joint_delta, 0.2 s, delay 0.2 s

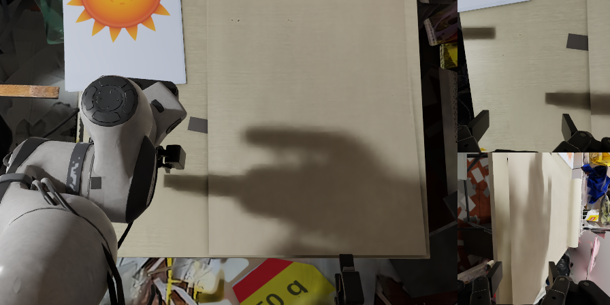R joints -8 -53 124 -134 2 114 42, 51 -58 65, 80 -42 -43, 38 -20 90, 60. L joints -15 1 -18 -152 1 152 -1, 357 156 95, 0 0 -100, -55 -83 0, 88. Camera 55 153 1309, 20 -11 -97, -47 -88 0

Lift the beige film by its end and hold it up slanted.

R474474523520512504500501
